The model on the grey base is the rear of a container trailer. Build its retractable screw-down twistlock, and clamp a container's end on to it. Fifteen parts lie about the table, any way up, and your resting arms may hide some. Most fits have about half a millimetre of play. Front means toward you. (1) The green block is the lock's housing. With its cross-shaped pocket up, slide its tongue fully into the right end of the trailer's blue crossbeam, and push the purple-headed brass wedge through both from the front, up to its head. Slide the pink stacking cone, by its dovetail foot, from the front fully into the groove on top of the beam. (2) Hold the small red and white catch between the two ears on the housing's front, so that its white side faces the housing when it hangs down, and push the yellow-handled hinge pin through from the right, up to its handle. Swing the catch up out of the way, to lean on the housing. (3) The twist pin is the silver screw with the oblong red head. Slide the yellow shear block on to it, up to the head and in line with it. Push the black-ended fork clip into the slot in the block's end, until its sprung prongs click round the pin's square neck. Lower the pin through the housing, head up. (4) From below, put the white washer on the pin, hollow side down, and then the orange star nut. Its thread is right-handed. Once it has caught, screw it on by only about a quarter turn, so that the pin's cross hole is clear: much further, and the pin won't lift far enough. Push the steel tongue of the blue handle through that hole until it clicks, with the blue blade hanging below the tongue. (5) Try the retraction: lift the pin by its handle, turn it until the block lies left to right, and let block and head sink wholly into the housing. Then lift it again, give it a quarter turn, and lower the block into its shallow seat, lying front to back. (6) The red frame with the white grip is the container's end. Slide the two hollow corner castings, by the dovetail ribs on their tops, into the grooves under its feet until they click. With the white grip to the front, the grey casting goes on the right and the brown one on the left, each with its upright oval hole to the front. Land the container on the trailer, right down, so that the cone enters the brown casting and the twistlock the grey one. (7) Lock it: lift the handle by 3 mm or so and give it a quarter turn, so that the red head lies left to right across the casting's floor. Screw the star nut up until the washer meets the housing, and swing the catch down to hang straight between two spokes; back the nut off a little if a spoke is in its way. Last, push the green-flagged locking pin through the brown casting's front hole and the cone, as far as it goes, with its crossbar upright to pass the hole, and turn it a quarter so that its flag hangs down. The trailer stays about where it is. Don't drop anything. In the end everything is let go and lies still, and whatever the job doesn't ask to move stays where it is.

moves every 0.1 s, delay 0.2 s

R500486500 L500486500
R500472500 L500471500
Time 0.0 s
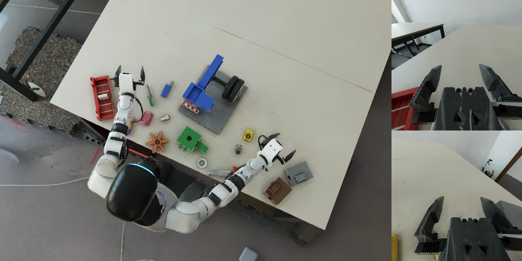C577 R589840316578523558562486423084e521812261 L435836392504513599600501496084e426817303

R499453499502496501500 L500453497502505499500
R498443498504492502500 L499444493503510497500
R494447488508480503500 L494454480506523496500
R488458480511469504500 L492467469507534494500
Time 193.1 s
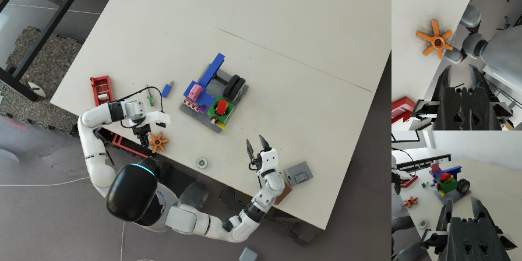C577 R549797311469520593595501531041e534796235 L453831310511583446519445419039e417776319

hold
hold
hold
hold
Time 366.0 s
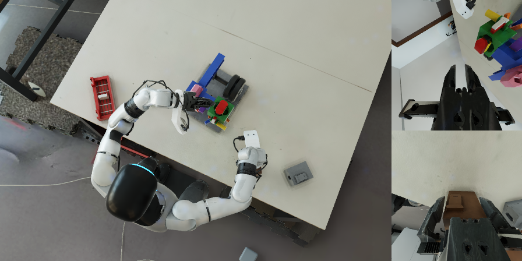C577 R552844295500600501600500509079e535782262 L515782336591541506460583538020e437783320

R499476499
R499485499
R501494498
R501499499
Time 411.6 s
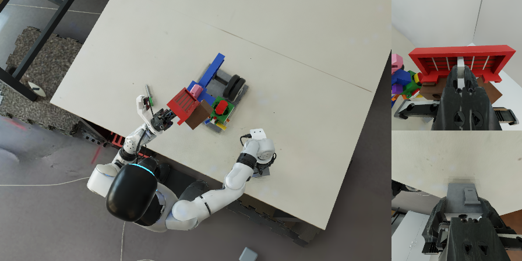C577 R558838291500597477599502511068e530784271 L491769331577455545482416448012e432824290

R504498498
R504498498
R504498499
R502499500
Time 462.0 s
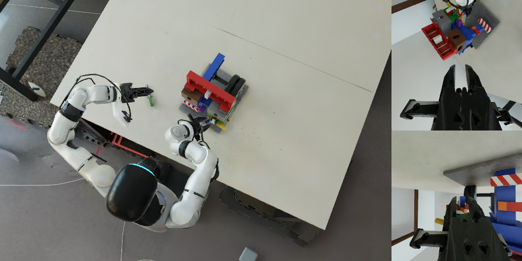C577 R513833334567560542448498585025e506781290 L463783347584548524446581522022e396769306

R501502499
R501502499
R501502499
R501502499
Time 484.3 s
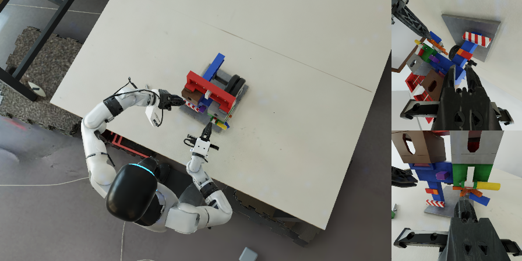C577 R512824333538500593593505462000e520815253 L489819350583554512452559565022e417783319

R490500509499515497500
R498500508499510497500
R508500506499505496500
R514499506500502497500
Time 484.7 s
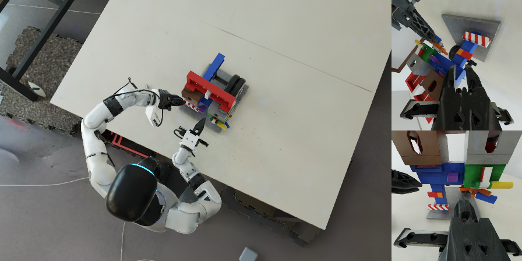C577 R508824336552501586585504448000e513818260 L489819350583554512452559565022e417783319

R513499507
R512499504
R512499499
R510498495
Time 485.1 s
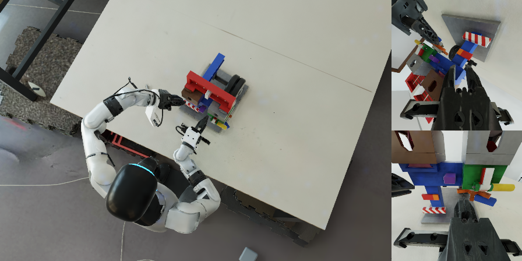C577 R512824338553500585585502447000e512818261 L489819350583554512452559565022e417783319

R506499492
R506499491
R508499491500499500500
R507498493500494499500
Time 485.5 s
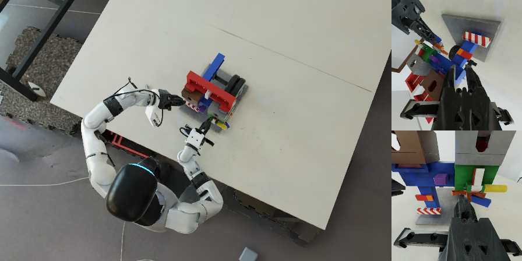C577 R515824336554500584584501446000e515817259 L489819350583554512452559565022e417783319

R505499495500490500500
R504499497501488500500
R503499497501487501500
R504498498501487500500
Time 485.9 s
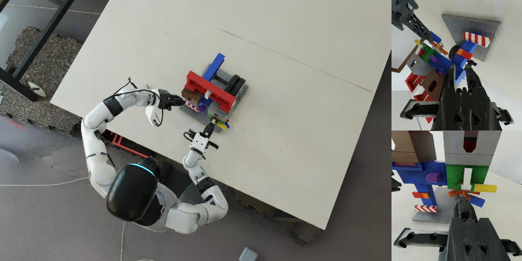C577 R518824333545500589589501455000e520815254 L489819350583554512452559565022e417783319

R504498498500487500500
R505499498500487500500
R505499498501487501500
R506499499501488501500
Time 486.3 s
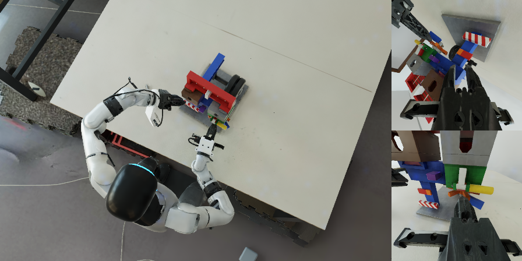C577 R519824332532499595595500468000e524813250 L489819350583554512452559565022e417783319

R508499499500489500500
R509499499500489500500
R510500498500488500500
R508500499500493500500
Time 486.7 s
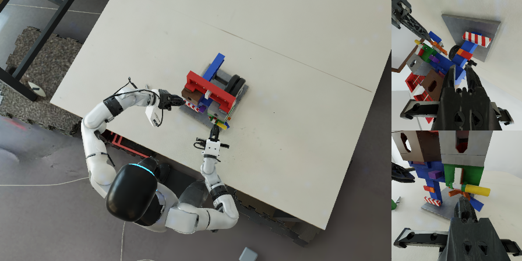C577 R520824332516499599599501484000e527810247 L489819350583554512452559565022e417783319

R507499499
R505499500
R505499500
R505499500
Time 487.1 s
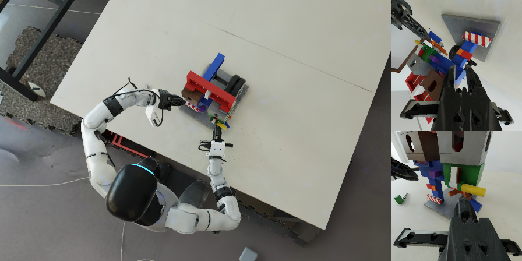C577 R521824332507499600600501493000e528808246 L489819350583554512452559565022e417783319

R505499500
R504499500
R503499500
hold
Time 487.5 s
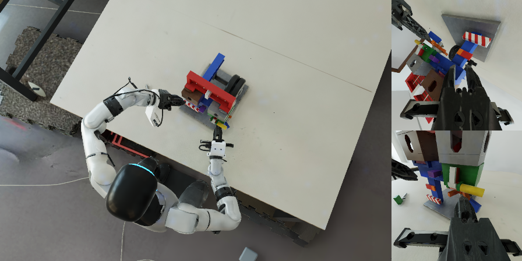C577 R521824332508499600600501492000e529808246 L489819350583554512452559565022e417783319

hold
hold
R504500500
R507500500500499500500
R505500495500500500500
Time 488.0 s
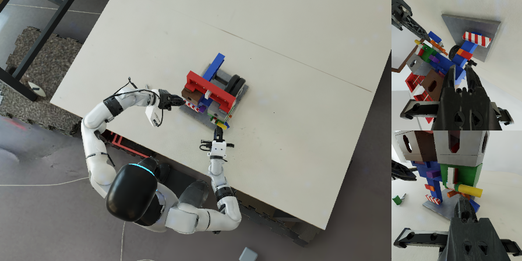C577 R522824332508499600600501492000e529807245 L489819350583554512452559565022e417783319

R500500489500502500500
R495499486
R492498486501502500500
R487499495501506500500
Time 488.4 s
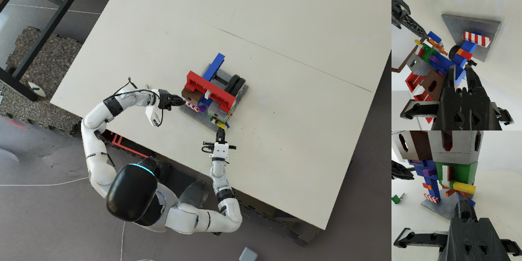C577 R524825329510500600600501490000e529807244 L489819350583554512452559565022e417783319

R483499503501510500500
R481500509500512499500
R482500510499513498500
R482500510499514498500
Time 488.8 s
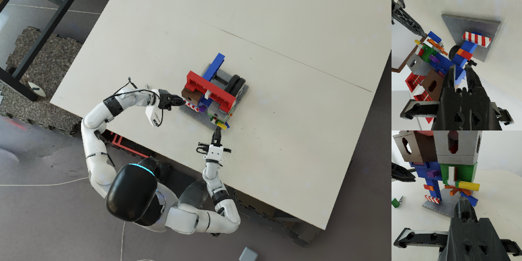C577 R520824328519499598598503481000e527809244 L489819350583554512452559565022e417783319

R483500509499514499500
R483500509499514498500
R483499509499514498500
R483500509499514498500
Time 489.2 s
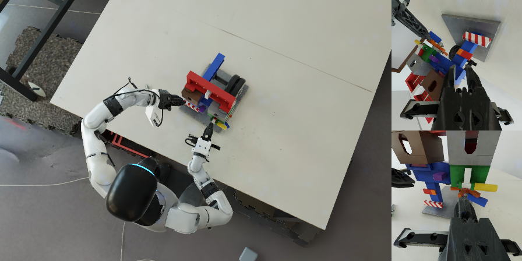C577 R514824333539500592592504461000e520815252 L489819350583554512452559565022e417783319

R483500509500514498500
R494500508500509497500
R503499507500503497500
R508498506
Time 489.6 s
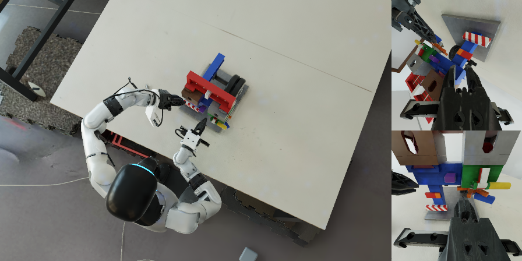C577 R510824336552501585585504448000e513818259 L489819350583554512452559565022e417783319

R506497508
R506498504
R506498499
R504498495
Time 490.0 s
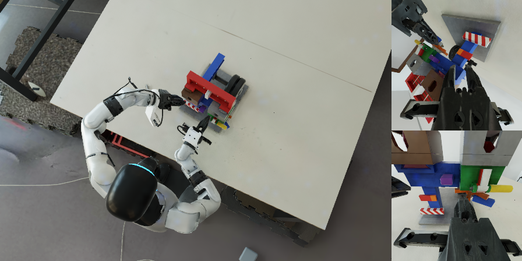C577 R514824338554500584584501446000e513818260 L489819350583554512452559565022e417783319

R501498493
R501498491
R502498491501498500500
R501498493501493500500
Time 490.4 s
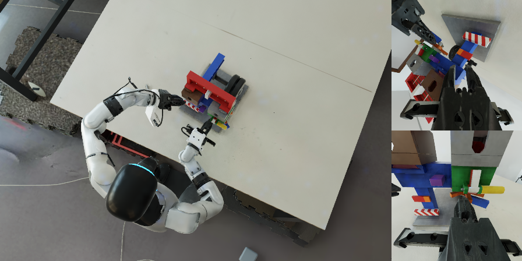C577 R517824336554500584584501446000e515817258 L489819350583554512452559565022e417783319

R499498496501489500500
R498498497501486500500
R497499498501486501500
R498499498500486501500
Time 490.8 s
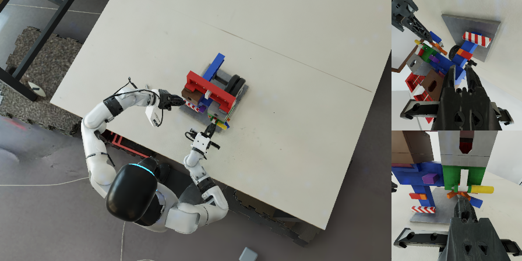C577 R519824333546499589589500454000e520815253 L489819350583554512452559565022e417783319

R498499499500486501500
R499499498501486501500
R500499498501486501500
R502500499501486501500
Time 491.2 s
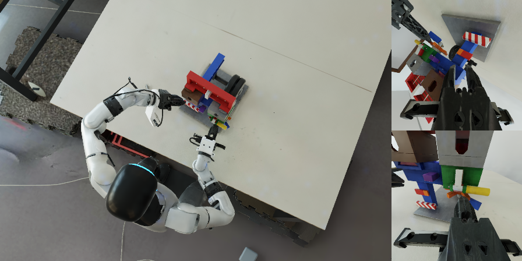C577 R520824332531499595595499469000e525812249 L489819350583554512452559565022e417783319

R502500499500487501500
R503500499500487501500
R503500499500487501500
R506501499500491501500
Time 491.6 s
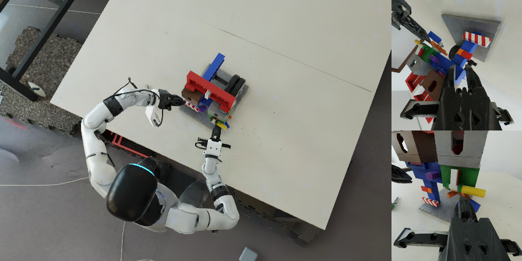C577 R521824332517499599599500483000e527809246 L489819350583554512452559565022e417783319

R508501500500496501500
R504501495
R499501489500502500500
R495499486
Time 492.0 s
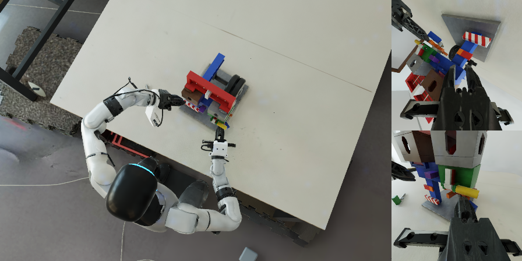C577 R523824331508499600600500492000e529807245 L489819350583554512452559565022e417783319

R492498486501502500500
R488499495501506500500e494508496
R483499503500510500500
R482499509500513499500
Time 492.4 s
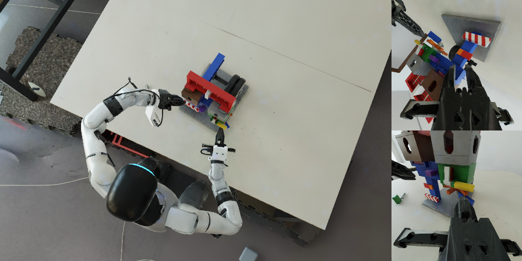C577 R523824327512499599599502488000e529807242 L489819350583554512452559565022e417783319

R484498510500514498500
R483500510499514498500
R483500509499514498500
R482500509499513498500
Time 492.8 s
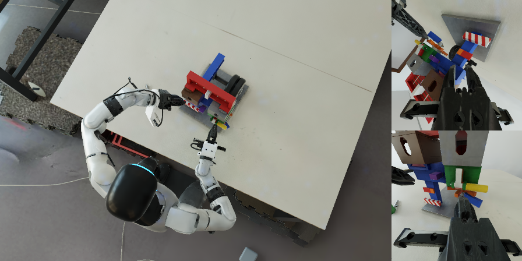C577 R517824331531499595595503470000e523813247 L489819350583554512452559565022e417783319

R482499510499513498500
R484500509499513498500
R485500508499512498500
R488500505500509498500
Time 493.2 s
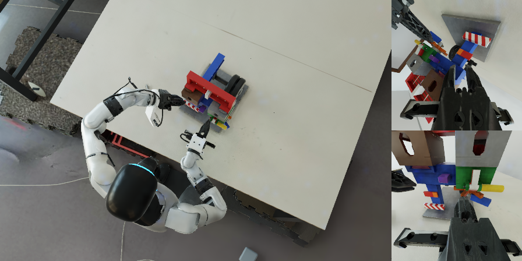C577 R512823334544500590590504456000e517818254 L489819350583554512452559565022e417783319

R495499504500504498500
R501498504
R502497505
R502498506
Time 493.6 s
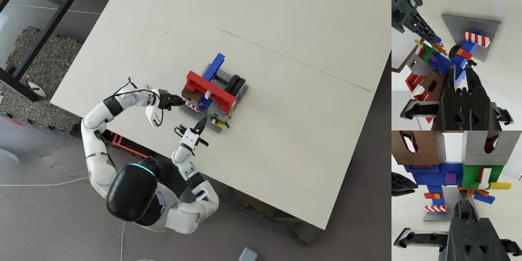C577 R510824336554501584584502446000e511819259 L489819350583554512452559565022e417783319

R502498506
R502498505
R500498504
R497498503
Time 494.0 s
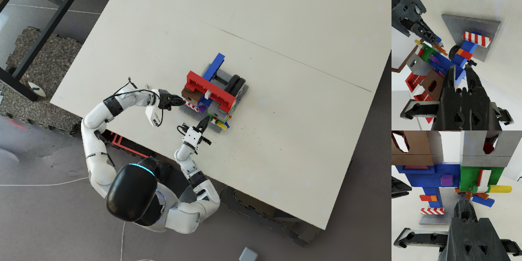C577 R513824337554501584584502446000e512819260 L489819350583554512452559565022e417783319

R496497502
R495497501
R494497501
R494497502
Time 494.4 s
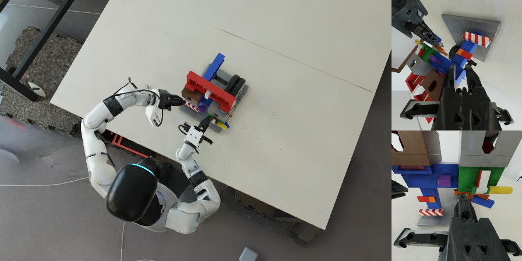C577 R514824338554501584584501446000e512818260 L489819350583554512452559565022e417783319

R495498501
R496499501
R497499500
hold
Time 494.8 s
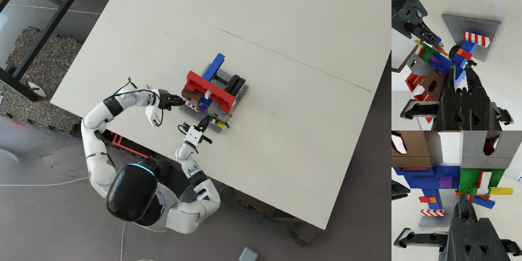C577 R513823338553500585585502447000e512818260 L489819350583554512452559565022e417783319

hold
hold
R503500499
R506500497
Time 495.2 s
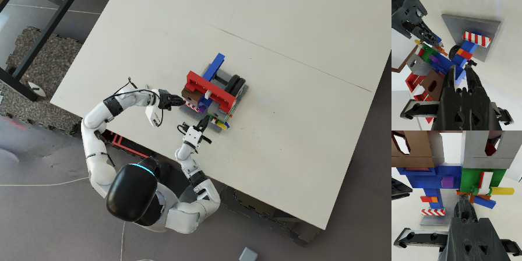C577 R513823338553500585585502447000e512818260 L489819350583554512452559565022e417783319

R506500497500501499500
R506501495
R506501493
R506501493
R507501493500500500500
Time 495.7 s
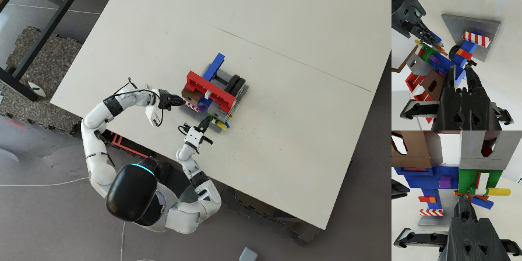C577 R514823337553500585585501447000e513818259 L489819350583554512452559565022e417783319

R507501493500499500500
R508501493
R506500494500499501500
R506501495500494501500
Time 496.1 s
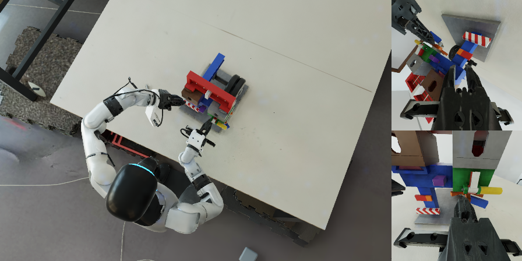C577 R516823335552499585585500448000e516818256 L489819350583554512452559565022e417783319

R506502495500490502500
R507502495500488502500
R505501496500487502500
R506500497500487502500
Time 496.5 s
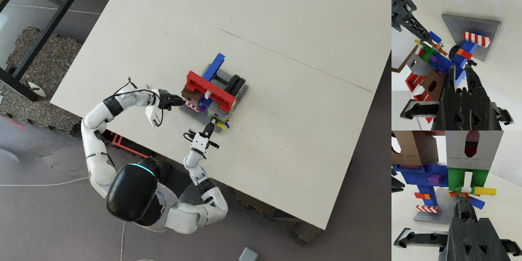C577 R518823333543498590590499457000e520816252 L489819350583554512452559565022e417783319

R507500497500487502500
R508500497500487502500
R509500497500488502500
R510501498500489502500
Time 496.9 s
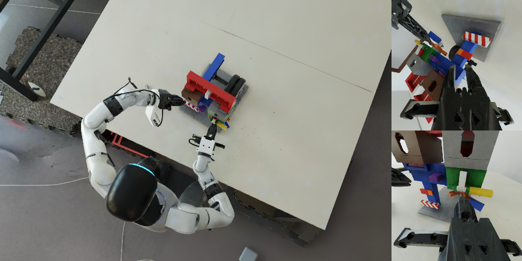C577 R518823332528499596596499472000e524813248 L489819350583554512452559565022e417783319

R512501498500489501500
R514501498500492501500
R515501498500495501500
R517501498
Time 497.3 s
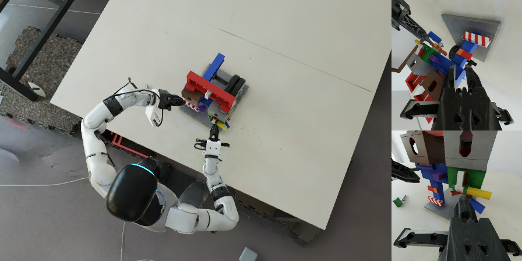C577 R518823332507498600600500493000e527810245 L489819350583554512452559565022e417783319

R500500500500500500500
R500500500500500500500
hold
R503500499
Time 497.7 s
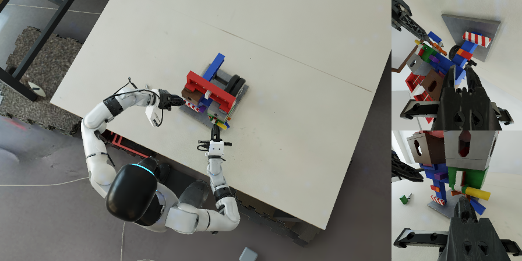C577 R518823332504498600600501496000e528809245 L489819350583554512452559565022e417783319

R505499500
R505499500
R501499497500506500500
R497499495500509500500
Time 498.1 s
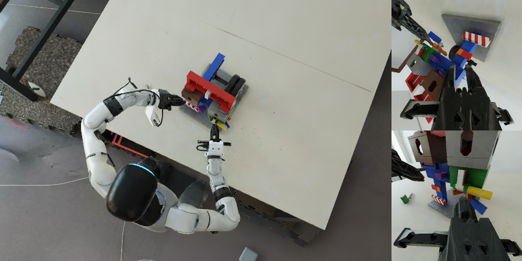C577 R518823332503498600600501497000e528809245 L489819350583554512452559565022e417783319

R493500494500509500500
R494502496500506500500
R495502496500506500500
R494502495499507500500
